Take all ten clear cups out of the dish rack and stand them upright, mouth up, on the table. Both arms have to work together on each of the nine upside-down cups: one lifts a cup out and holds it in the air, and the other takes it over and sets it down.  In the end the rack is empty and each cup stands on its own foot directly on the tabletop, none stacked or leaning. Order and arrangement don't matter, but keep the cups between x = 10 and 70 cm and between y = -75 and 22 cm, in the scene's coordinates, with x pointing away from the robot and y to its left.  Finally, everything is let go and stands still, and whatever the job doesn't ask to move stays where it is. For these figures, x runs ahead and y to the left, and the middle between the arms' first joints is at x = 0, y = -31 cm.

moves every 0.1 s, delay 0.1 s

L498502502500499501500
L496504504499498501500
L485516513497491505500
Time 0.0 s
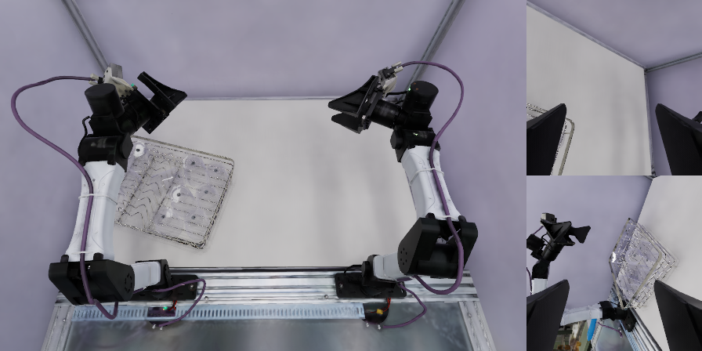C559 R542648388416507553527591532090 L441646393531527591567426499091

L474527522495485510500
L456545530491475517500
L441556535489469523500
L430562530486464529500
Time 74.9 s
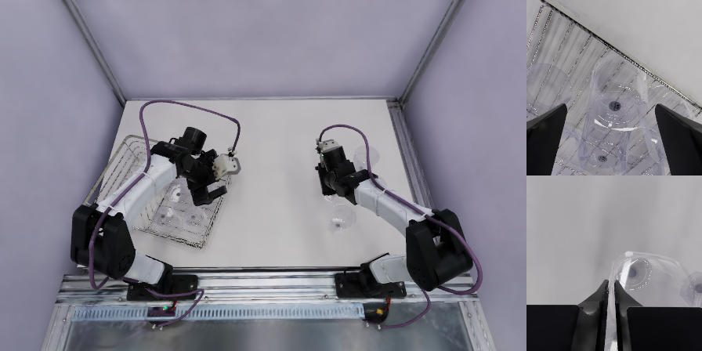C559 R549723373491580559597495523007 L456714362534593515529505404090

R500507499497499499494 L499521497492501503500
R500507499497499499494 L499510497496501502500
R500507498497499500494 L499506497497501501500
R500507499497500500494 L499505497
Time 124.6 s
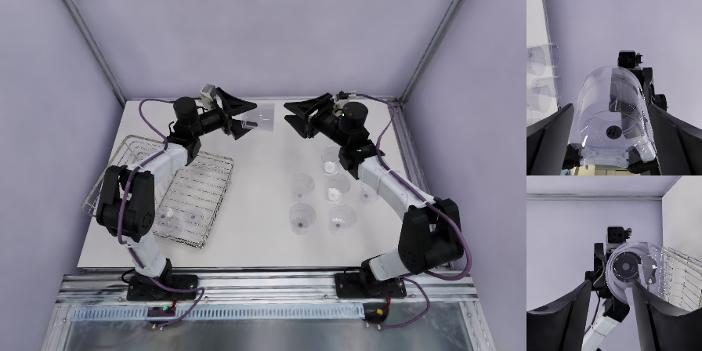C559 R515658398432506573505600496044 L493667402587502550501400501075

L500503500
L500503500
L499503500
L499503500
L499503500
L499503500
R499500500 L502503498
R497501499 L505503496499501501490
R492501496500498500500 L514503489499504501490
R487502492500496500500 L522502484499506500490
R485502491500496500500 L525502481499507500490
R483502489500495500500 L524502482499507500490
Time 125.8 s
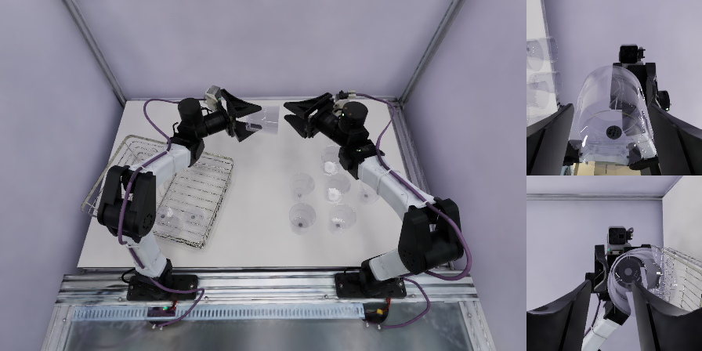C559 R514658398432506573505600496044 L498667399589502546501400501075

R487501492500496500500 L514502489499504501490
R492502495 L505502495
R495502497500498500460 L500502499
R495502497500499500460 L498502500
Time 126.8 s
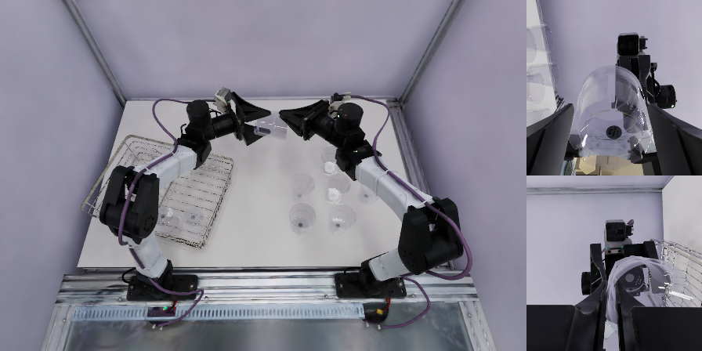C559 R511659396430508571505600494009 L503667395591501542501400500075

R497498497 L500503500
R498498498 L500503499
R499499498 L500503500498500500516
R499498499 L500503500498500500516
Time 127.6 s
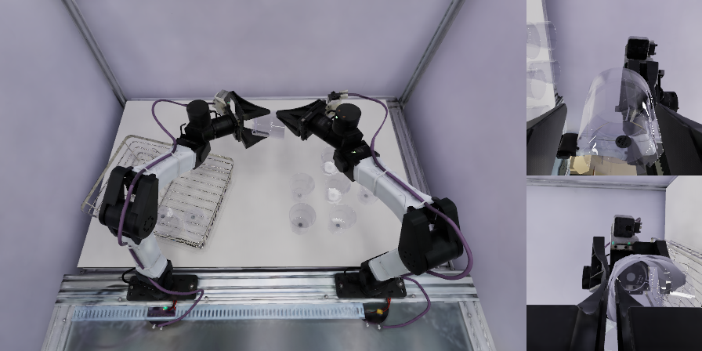C559 R511657396429505571507600500007 L501668396590505543502400506089

R534513524497511495494 L462495522506490501500
R524521521497510490494 L470494513509492503500
R508536518498506479494 L479490494516494510500
R502550519498506470494 L482485480524495516500
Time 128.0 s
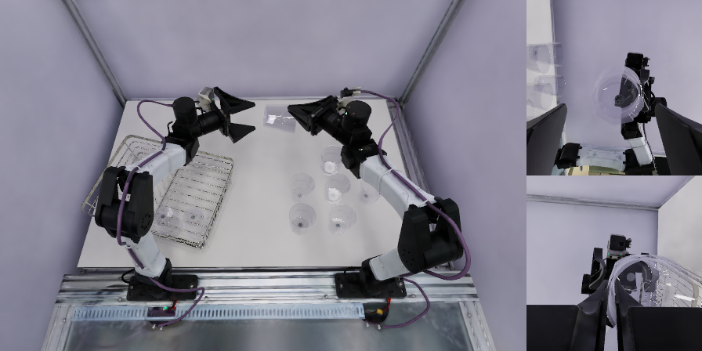C559 R518660401436506576514599503007 L491669402585507552504400506089

R498560518499504461494 L477483467533495525500
R498564514499502455494 L474484461539495531500
R503565509500499451494 L469496457541495536500
R508565506501498448494 L466508457540495540500
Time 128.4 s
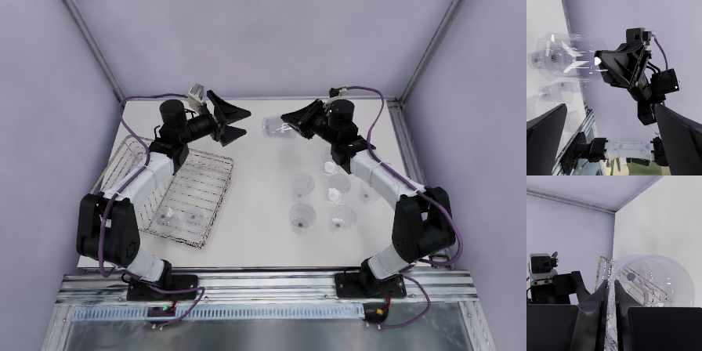C559 R513675405440526576549587509007 L485661387583509556526406477089

R513565501500494446494 L463521457538496543500
R517565497500492445494 L460528458537497545500
R521562493499488444494 L458534458536499547500
R525560489498486443494 L456538458535501548500
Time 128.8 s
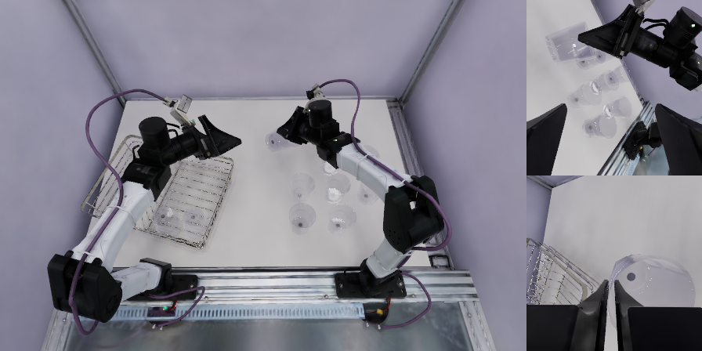C559 R511692404451548573582553521007 L476663369577518562556435449089

R527559487496484445494 L455542458533503549500
R529558487494483448494 L454545458532505550500
R529556488491487457494 L454548459530507551500
R529553489489491465494 L454550460529509551500
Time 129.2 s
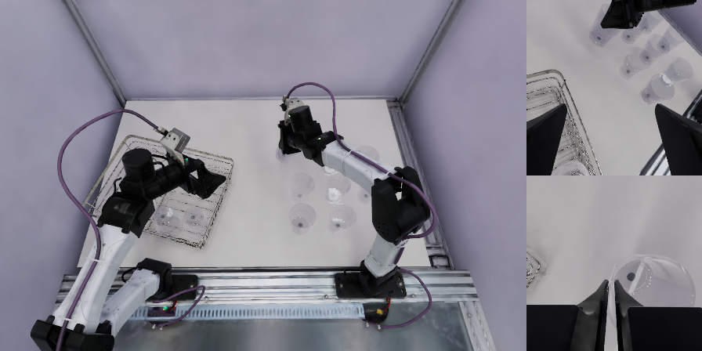C559 R513707401464567565591511539007 L464672352569528566572482433089

R526540491490496476494 L457552466525510550500
R523527493491500484494 L460553470521512548500
R519514496493502490494 L469554484509511540500
R516507497495504493494 L478552494500510533500
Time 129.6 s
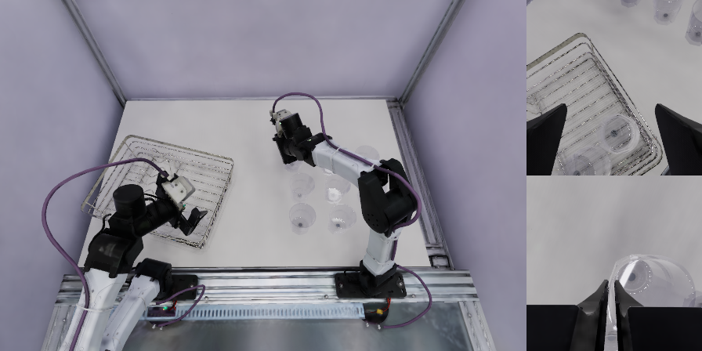C559 R516717399472576559589498545007 L453686339562541567562527427089

R515505497495505495494 L487548506490508524500
R515504497495505495494 L493544512485505517500
R515505497495505496494 L496533514486503511500
R514505497495505496494 L498524513490502507500
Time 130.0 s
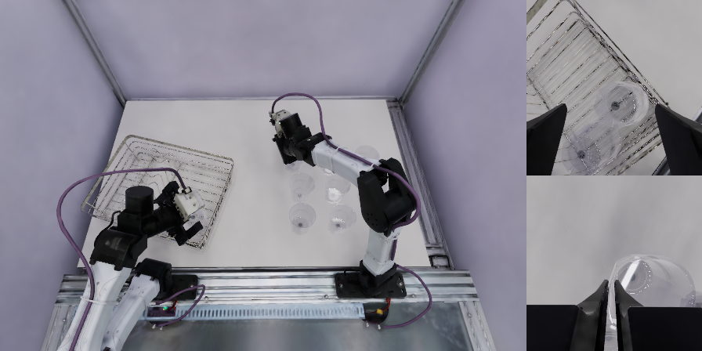C559 R516717400473576559589497545007 L450699339555562555553525419089

R513505496495505496494 L499511510497502504500
R511505495495504497494 L499504510
R509505495495503498494 L499502509
R507504497497503499494 L499502509
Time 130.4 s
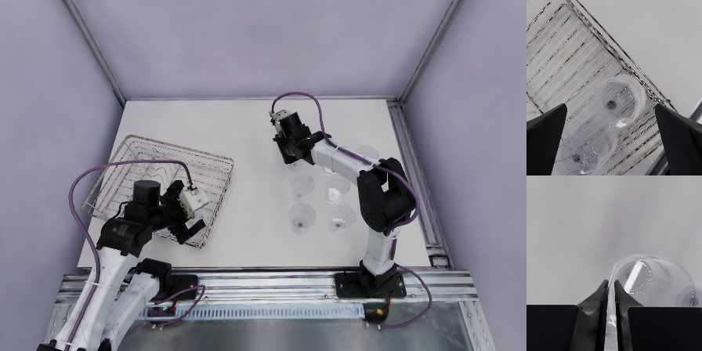C559 R518717399476578558590495544007 L450702339555565552551523417089

R504502499 L499502509
L499502509
L499501508
L500500507
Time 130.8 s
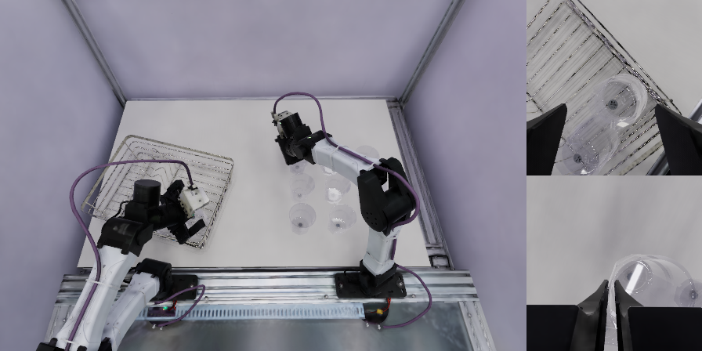C559 R519718398478580556591495542007 L449703340554566552551523417089

L501497506
L502497504
L502498502
hold
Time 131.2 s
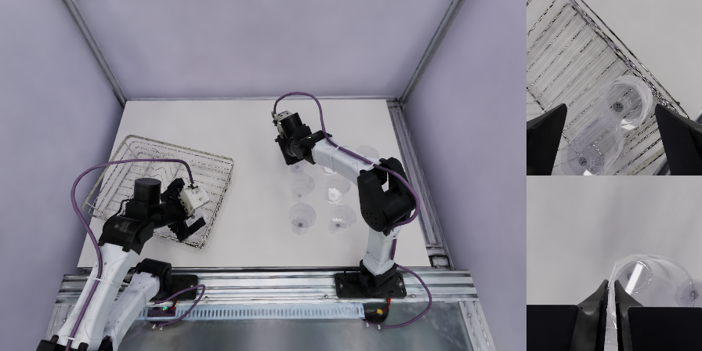C559 R519718398478580556591495542007 L449702342554565553550526417089

hold
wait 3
R499501501 L500504499497500500500
R499503501500499500494 L500506500496500501500
R500508500498499499494 L500520500488500502500
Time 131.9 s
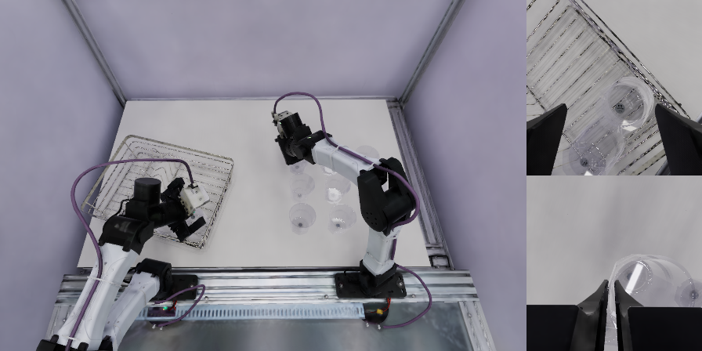C559 R519718398478580556591495542007 L449703342554566552550525417089

R500514499497499499494 L501531500481500504500
R500516499496500498494 L501540499476500505500
R500514499497500499494 L501543497474500505500
R500509499 L500530496481500503500
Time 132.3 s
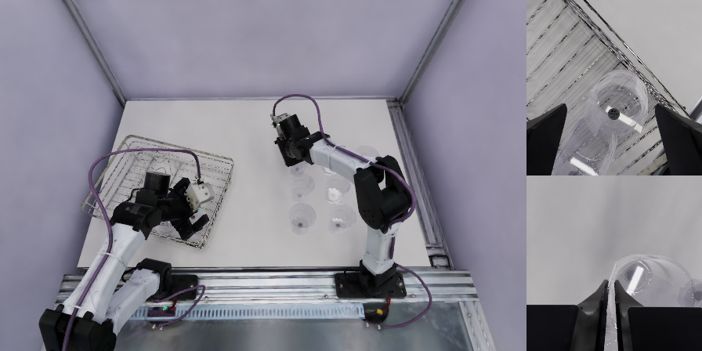C559 R519723398480582554591495542007 L449714342550579535549507413089

R500503500 L499518497489500502500
R500503500 L500505498496500500500
R500503499 L501499498
R500503499 L501498498
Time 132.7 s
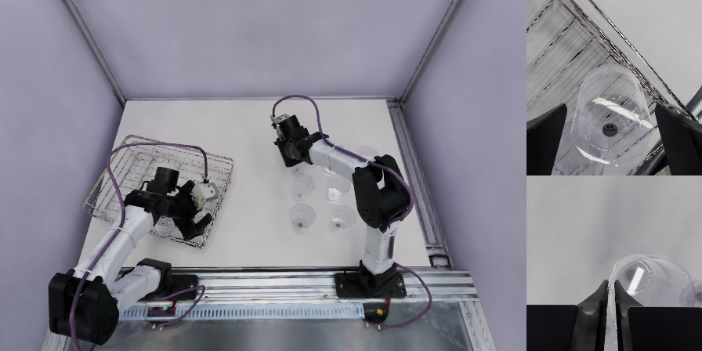C559 R519723398480582554591495542007 L449719341548583527549499413089

R500503499 L501499497
R500503499 L501499497
R500503499 L501499497
R500503499 L501499497
R501503498 L501499497
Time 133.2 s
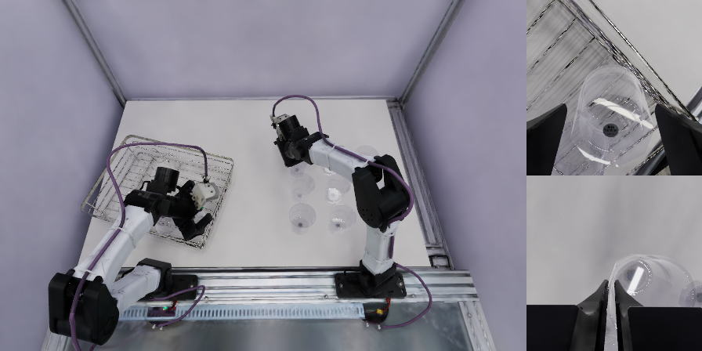C559 R519723399480581554591495542007 L449719341548583527549499413089

R501503498 L501499497
R500503498 L500499497
R501503498 L500500497
R500503498 L500500498
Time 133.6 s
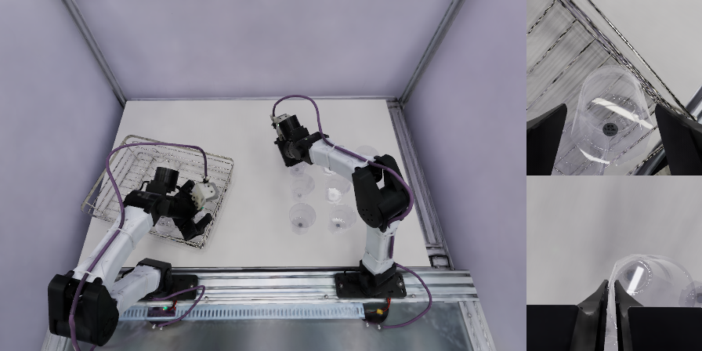C559 R519723399480581554591495542007 L449719341549583527549499413089

R500503498
R500503498
R500503498
R500503498
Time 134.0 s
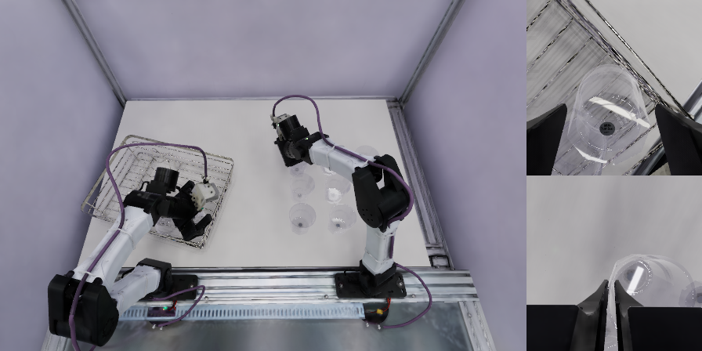C559 R519723399479581554591495542007 L449719340549583526549498413089

R501503498
R501503498
R501502498499499499524 L500500501500500500460
R501502498499500499524 L500500501500500500460
R501491499501500501521 L500500501500500500460
